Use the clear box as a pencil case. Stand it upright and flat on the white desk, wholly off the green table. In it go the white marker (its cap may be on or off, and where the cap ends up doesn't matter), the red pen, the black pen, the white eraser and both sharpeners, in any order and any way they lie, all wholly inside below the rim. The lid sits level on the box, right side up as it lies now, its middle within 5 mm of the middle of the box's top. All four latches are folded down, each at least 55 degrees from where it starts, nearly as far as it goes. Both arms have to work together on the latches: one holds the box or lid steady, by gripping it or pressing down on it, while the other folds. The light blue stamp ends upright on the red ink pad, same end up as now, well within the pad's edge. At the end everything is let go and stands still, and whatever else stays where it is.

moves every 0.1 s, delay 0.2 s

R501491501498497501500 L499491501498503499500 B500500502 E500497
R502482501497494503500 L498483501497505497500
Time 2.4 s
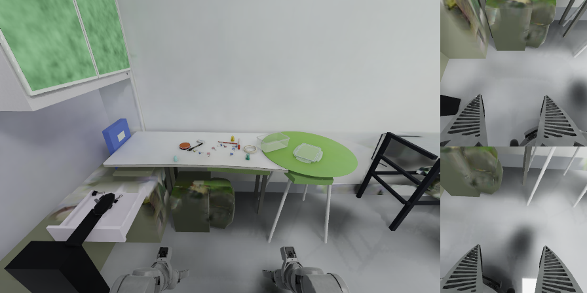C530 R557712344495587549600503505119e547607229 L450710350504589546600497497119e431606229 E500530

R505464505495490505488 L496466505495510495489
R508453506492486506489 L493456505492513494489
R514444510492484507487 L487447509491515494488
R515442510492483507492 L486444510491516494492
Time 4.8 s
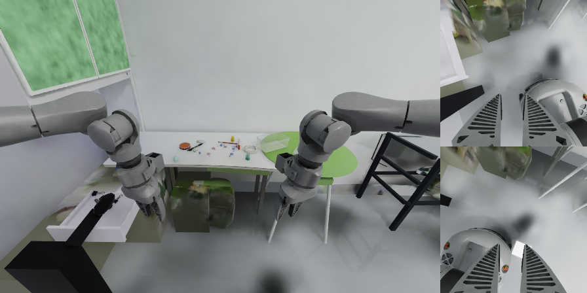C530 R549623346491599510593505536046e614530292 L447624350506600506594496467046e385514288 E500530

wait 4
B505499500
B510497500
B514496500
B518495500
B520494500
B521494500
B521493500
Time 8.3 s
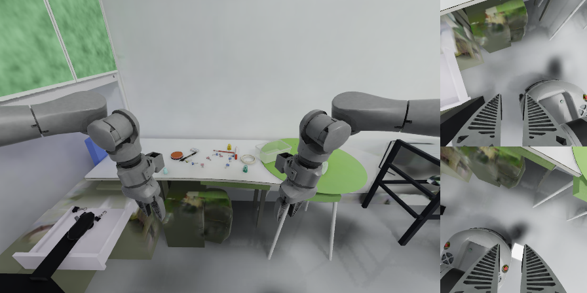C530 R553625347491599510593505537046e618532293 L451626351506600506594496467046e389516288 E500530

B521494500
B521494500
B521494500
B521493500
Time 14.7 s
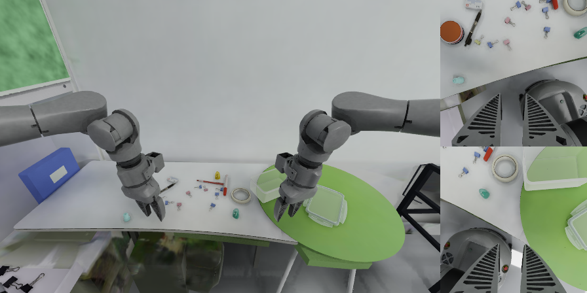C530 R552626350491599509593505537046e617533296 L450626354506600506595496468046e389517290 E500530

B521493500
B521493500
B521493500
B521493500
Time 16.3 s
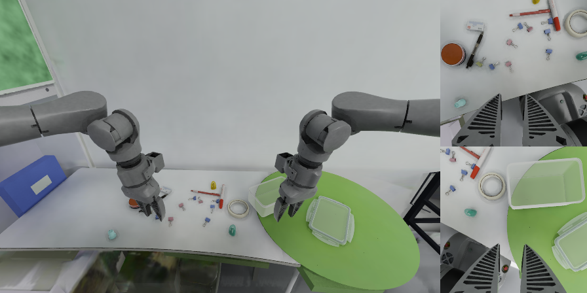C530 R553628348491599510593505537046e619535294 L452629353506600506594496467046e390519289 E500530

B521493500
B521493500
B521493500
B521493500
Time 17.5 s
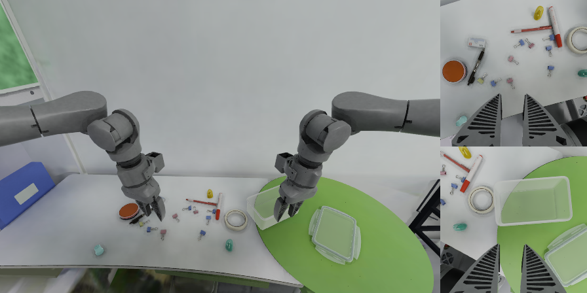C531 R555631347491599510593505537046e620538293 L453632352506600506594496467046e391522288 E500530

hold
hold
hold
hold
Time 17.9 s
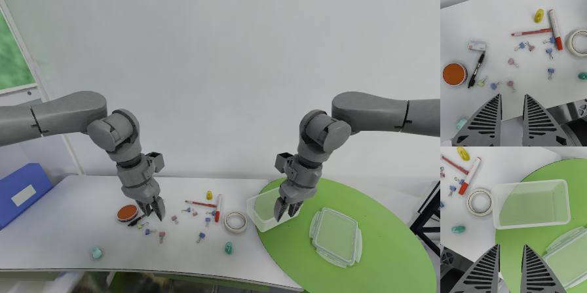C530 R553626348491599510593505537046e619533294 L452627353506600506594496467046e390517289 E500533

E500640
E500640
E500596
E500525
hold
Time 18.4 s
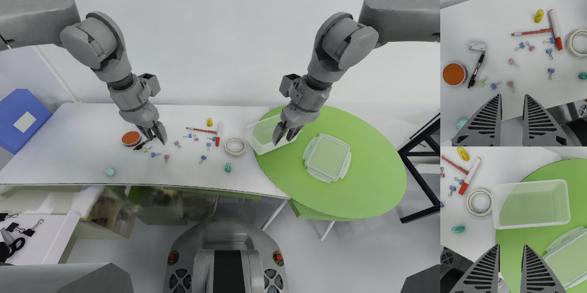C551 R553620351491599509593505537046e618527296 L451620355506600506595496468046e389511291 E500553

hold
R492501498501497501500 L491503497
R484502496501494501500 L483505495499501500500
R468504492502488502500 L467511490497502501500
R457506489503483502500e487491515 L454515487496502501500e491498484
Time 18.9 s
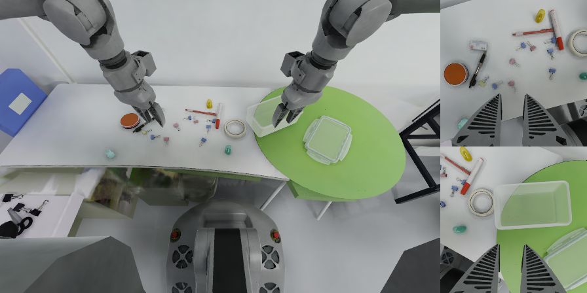C556 R551618351490599510592506539046e618525297 L449619355506600506594496467046e389509290 E500557

R448509485503480502500e481489520 L446518482496502501500e489499479
R443505490504479503500 L443513485497502502500
R441507487504478503500 L442516482496502502500
R441510483503477502500 L442520477494502501500
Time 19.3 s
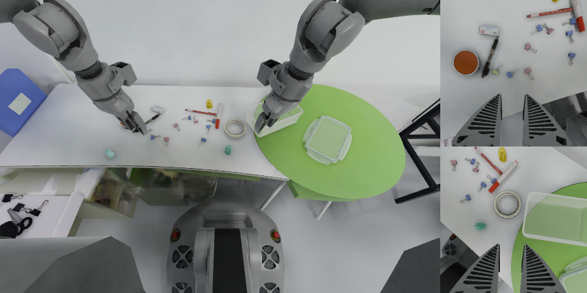C556 R533621347484598511579506561046e612524303 L431625350504600502593497464046e385509283 E500557

R451521483502481502500 L447509488497502500500
R461530487501485502500 L449505493499502500500
R478529490500492501500 L463508492
R491524494 L478511489498500500500
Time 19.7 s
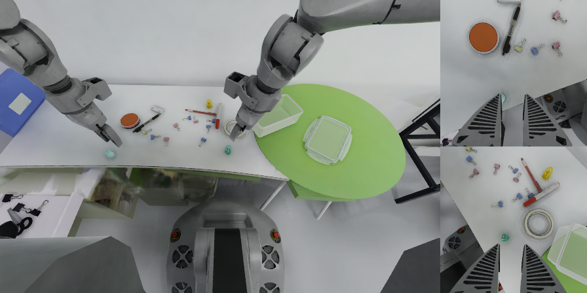C556 R513626342478597511559504581046e602527311 L407633343502600496592497461046e382508277 E500557

R497514498 L491507494e500498500
R499507498 L498503497e501496502
R500503499 L500494508
L500498503
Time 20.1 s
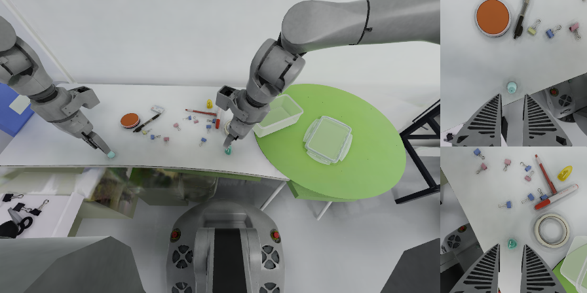C556 R509634341477597510555505584046e599533313 L399637339501600493592496460046e381509274 E500557

hold
hold
hold
hold
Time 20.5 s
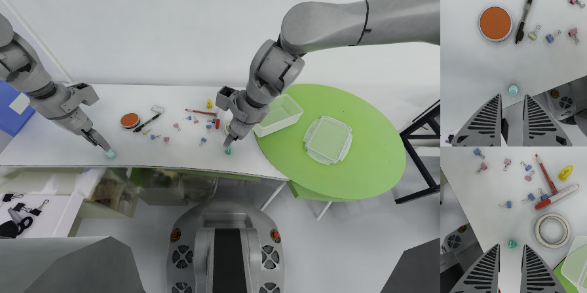C556 R509634341476597510555505584046e599533313 L399636340501600495592497460046e381508274 E500557

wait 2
R498509501
R497519503
R497527501
R498532499
R499526498
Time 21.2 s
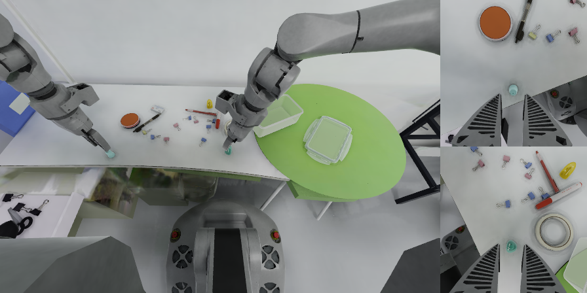C556 R508639342476597510555504584046e598536313 L399636340501600495592497460046e381508274 E500557

R499519497
R499509499500500500472
R499503499499499500472
R500500500500500500490
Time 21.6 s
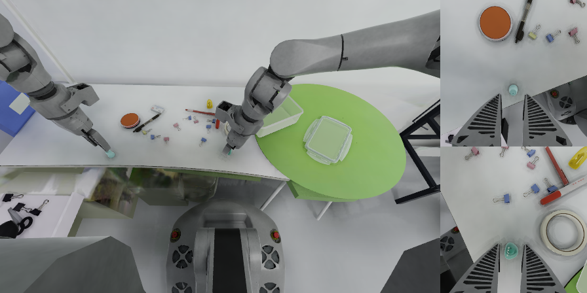C556 R508648342476597510555505584037e597541312 L399636340501600495592497460046e381508274 E500557

R501500500500500500493e500504499
R500500499500500500493
R500500498500500500493
R501490499
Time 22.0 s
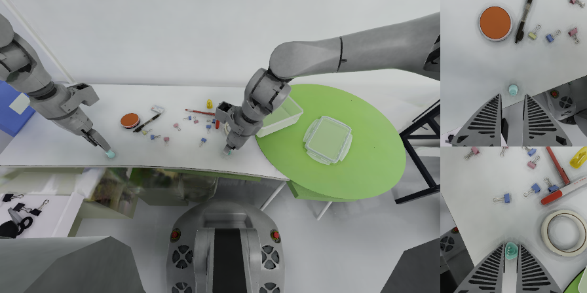C556 R508649342476597510555505584026e597542312 L399636340501600495592497460046e381508274 E500557

R500481500
R499474503
R499473503
R500483503
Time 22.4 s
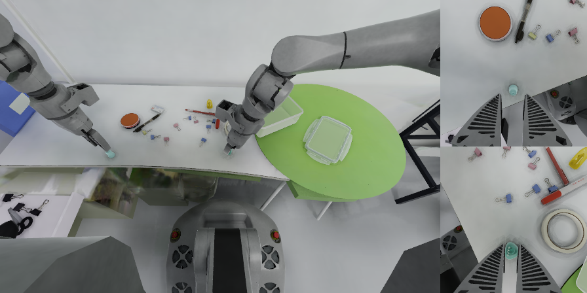C556 R508645341476597509555506583026e597540312 L399636340501600495592497460046e381508274 E500557

R500492504
R499496502
R499496502
R499497502
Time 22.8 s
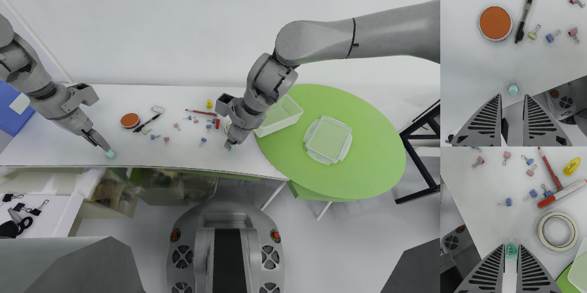C556 R508640341476597509555505584026e598537312 L399636340501600495592497460046e381508274 E500557

R499497501
R499498501
hold
hold
hold
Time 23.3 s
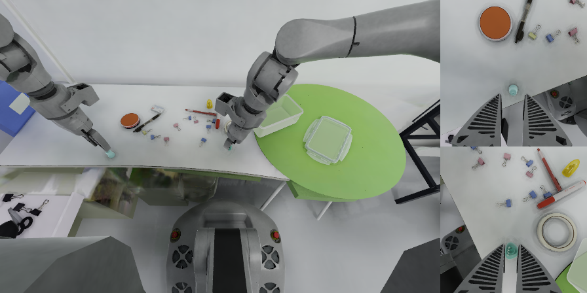C556 R508640341476597510555505584026e598537313 L399636340501600495592497460046e381508274 E500557

hold
R500490500
R500480500
R505465507500501500490
R511454513500503500490
R526467532501510499490
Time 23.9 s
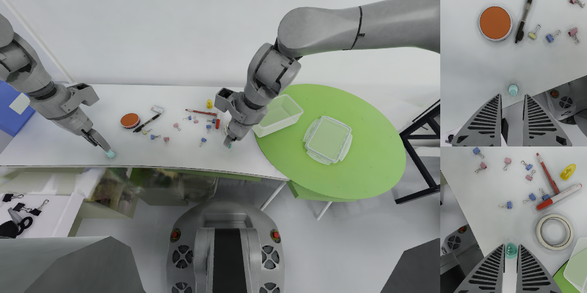C556 R508634341476597509555506583026e598534313 L399636340501600495592497460046e381508274 E500557

R539485548502515499490
R545496551501517500490
R546500549500517500490
R547502550500517499490
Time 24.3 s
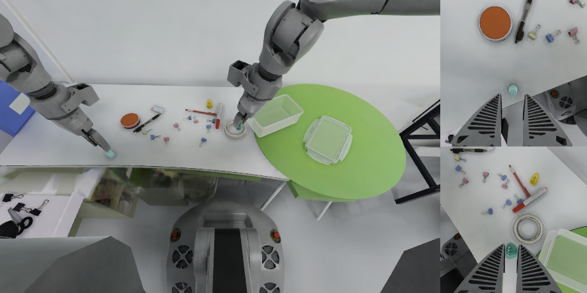C556 R518623354478597513567505574026e602527311 L399636340501600495592497460046e381508274 E500557

R546503549500517499490
R543509545500516500490
R540516541500515500490
R524532521499509499490
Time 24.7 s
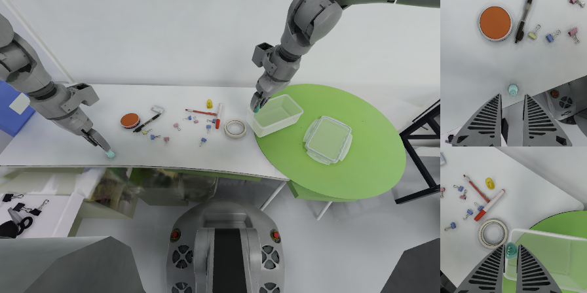C556 R535622375481596518583505556026e604528310 L399636340501600495592497460046e381508274 E500557

R508544505
R500547497
R501544496
R501533496
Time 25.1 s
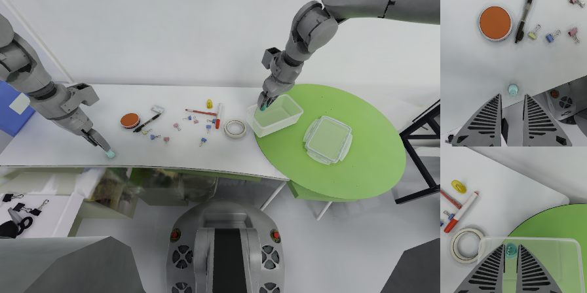C556 R543634384484597520588505547026e603533310 L399636340501600495592497460046e381508274 E500557

R501523497e497517498
R501513498e498512498
R502509496
R502504498
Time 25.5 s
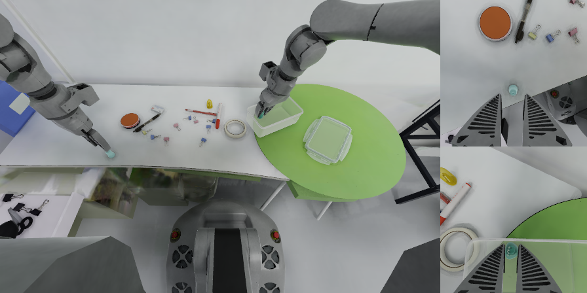C556 R543643384484597520588505547026e601539310 L399636340501600495592497460046e381508274 E500557

R502503499
R502503499
R502502499
R501502499
hold
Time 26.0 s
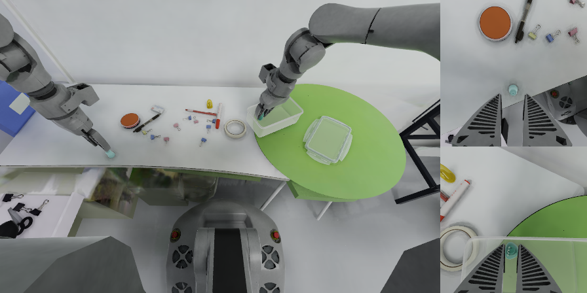C556 R543645383484597520588505547026e601540310 L399636340501600495592497460046e381508274 E500557

hold
hold
hold
R500500500500500500514
R500500500500500500514
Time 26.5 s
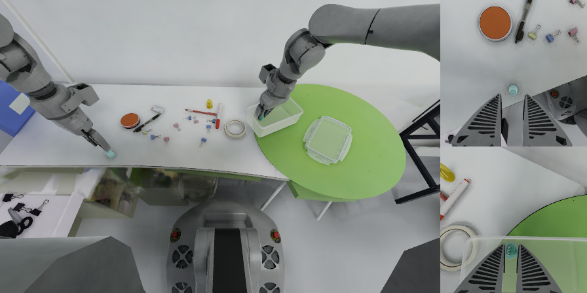C556 R543645383484597520588505547026e601540310 L399636340501600495592497460046e381508274 E500557

R500500500500500500511
hold
hold
hold
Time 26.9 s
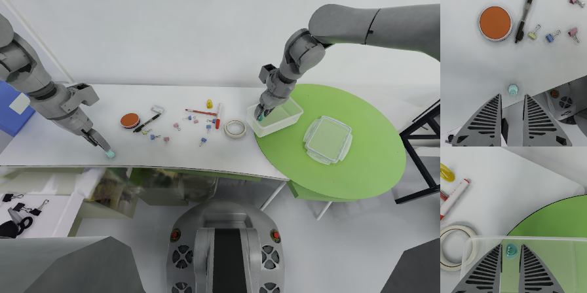C556 R543645383484597520588505547037e601540310 L399636340501600495592497460046e381508274 E500557

hold
R500491500
R500482500
R499463500
R499448502
R500452507500488499500
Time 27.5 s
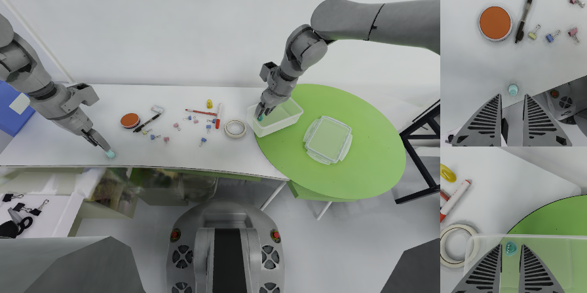C556 R544641382484597519588505547038e601538310 L399636340501600495592497460046e381508274 E500557

R502463509500477497500
R503480507498470495500
R501491506498466495500
R502496505497461493500e487468508
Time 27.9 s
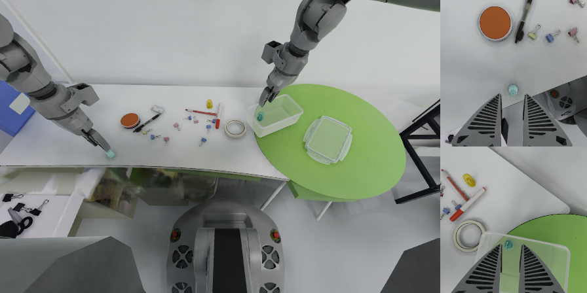C556 R545626385484597516576503564038e600530312 L399636340501600495592497460046e381508274 E500557

R502494507497456493500e487466508
R502490510497452492500e486471507
R505489509497450491500e485479507
R505491507497452491500e485488506
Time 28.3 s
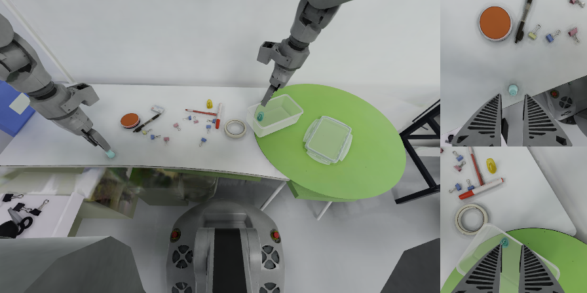C556 R547627387485599507544501590038e596523315 L399636340501600495592497460046e381508274 E500557

R500493508498460494500
R499496508498467495500
R501498507498469495500
R500501504499477497496
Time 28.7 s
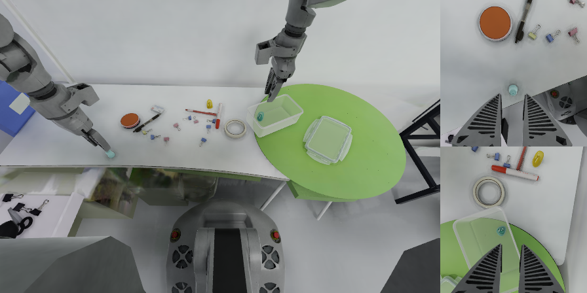C556 R550624392496600497483502599038e591519318 L399636340501600495592497460046e381508274 E500557

R500502502499485498500
R501501500499492499500
hold
R501501499
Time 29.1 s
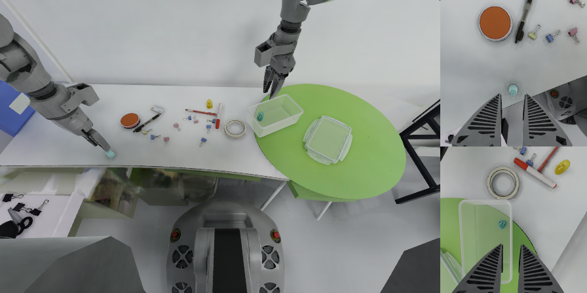C556 R551623394501600496455505589034e586521319 L399636340501600495592497460046e381508274 E500557

R502501499
R501501498
hold
hold
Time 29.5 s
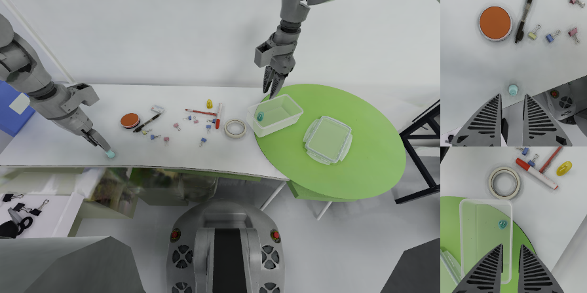C556 R551624394502600495454505589034e586522319 L399636340501600495592497460046e381508274 E500557

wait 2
R501509500
R502518500500501499500
R501527499
R500531499
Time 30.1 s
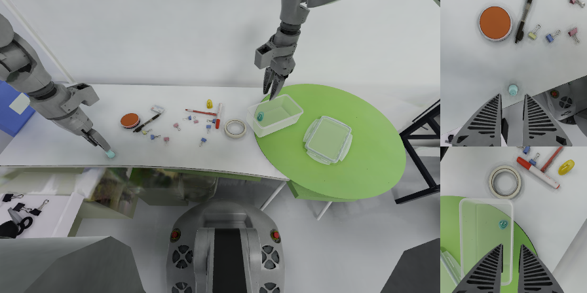C556 R551626394502600495454505589034e586523319 L399636340501600495592497460046e381508274 E500557

R501525499
R500517499
R499508500500500501467
R499503500500500501467
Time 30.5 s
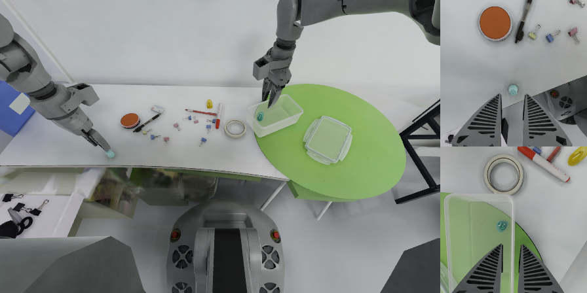C556 R552636394503600495455506589034e584528320 L399636340501600495592497460046e381508274 E500557

R499500501500500500488e497497501
Re497497501
hold
hold
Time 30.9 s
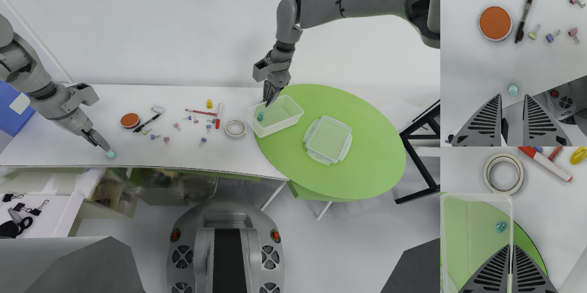C556 R552637394502600495455506589005e584529320 L399636340501600495592497460046e381508274 E500557

R499494501
R499488501
R499485501
R499484501
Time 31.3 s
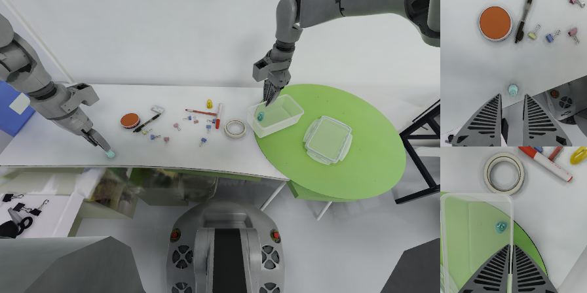C556 R552636394503600495454506589005e584528320 L399636340501600495592497460046e381508274 E500557

R499489501
R499495501
R498498500
R498499500
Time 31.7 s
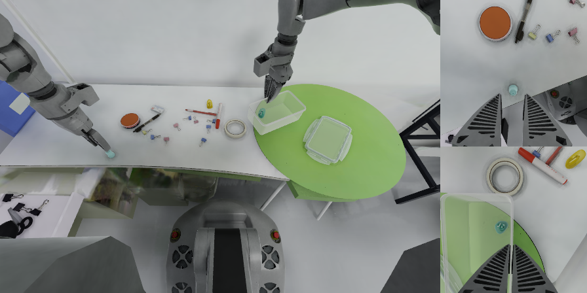C556 R552632394503600495454506589005e585525320 L399636340501600495592497460046e381508274 E500557

R498499501
hold
hold
hold
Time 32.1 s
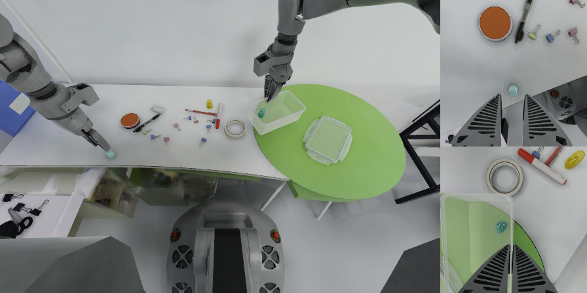C556 R552631394503600495455506589005e585524320 L399636340501600495592497460046e381508274 E500557

hold
R497493497500501500496
R494487493500502500496
R482489481500507500496
R471495469500512500496
R464498461500514500496
R460497459501514500496
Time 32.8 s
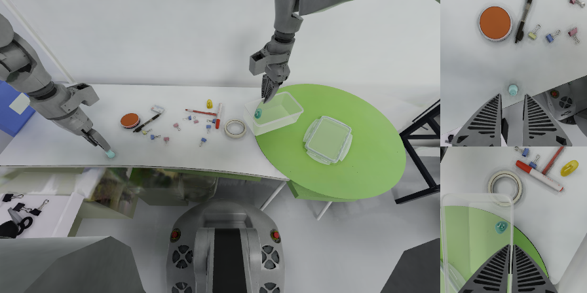C556 R548629390502600494459506591005e586520319 L399636340501600495592497460046e381508274 E500557

R459498457501515499496
R460499456500515499496
R461500455500514499496
R462502454500515499496
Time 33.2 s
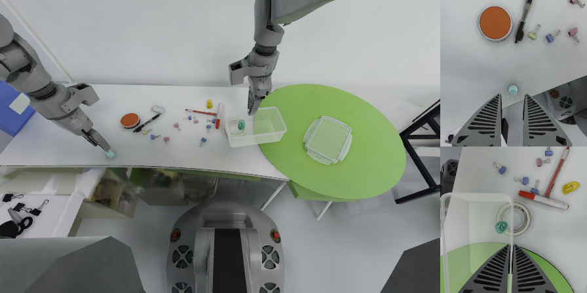C556 R529628370500600494484506599005e584515320 L399636340501600495592497460046e381508274 E500557

R469511460500512499496
R476521466499509499496
R488526479499505499496
R498528491e492508501
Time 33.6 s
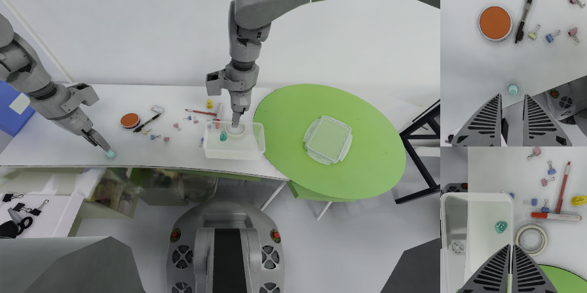C556 R513629354499600495504505600005e577520322 L399636340501600495592497460046e381508274 E500557

R500520498e495495501
R496508505
R496503504
R499502501
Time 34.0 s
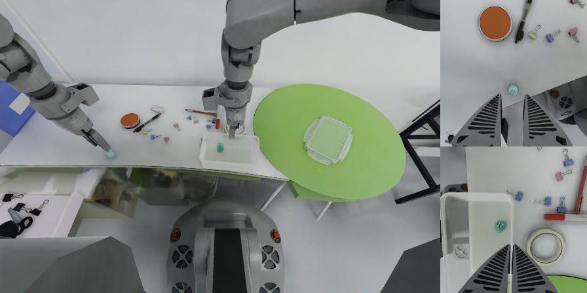C556 R511638350500600494507506600005e574525322 L399636340501600495592497460046e381508274 E500557

hold
hold
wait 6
R500500500499500500526
R500500500500500500526
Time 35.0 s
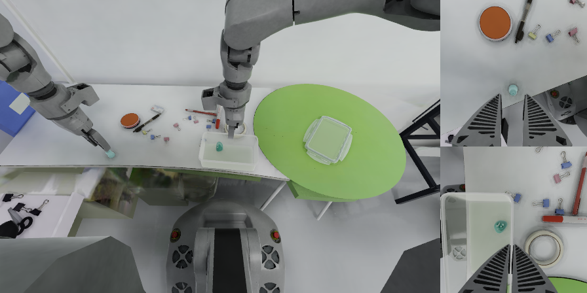C556 R511638351499600495507505600005e573525322 L399636340501600495592497460046e381508274 E500557

R500490502501500500518
R500481500e499474500
R508469507500497500507e504460498 Le503492504
R515460518502492500507 Le504490505
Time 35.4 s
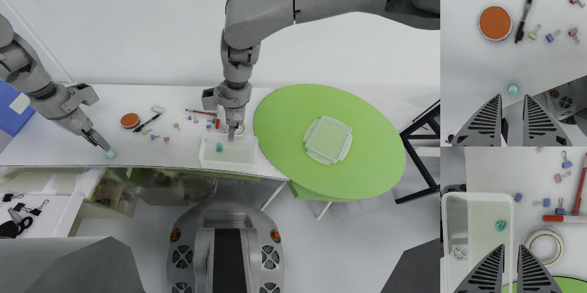C556 R511637349499600494507506600028e574523322 L399636340501600495592497460046e381508274 E500557

R531473529502486499516 L500490514
R545489536502481498513 L501496506
R548494536502480499519
R547494536501479499514
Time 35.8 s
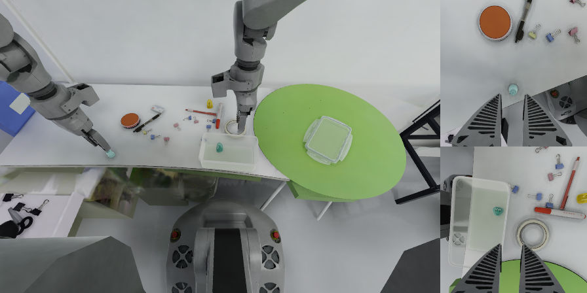C556 R522628357502600494492506599042e579510320 L399636340501600495592497460046e382506275 E500557

R548495536501479499519 L500499502e505488505
R548496537501479499514e526506490 L500499502e505487506
R549496536501479498519e524511491 L498490514
R552500533500480498514
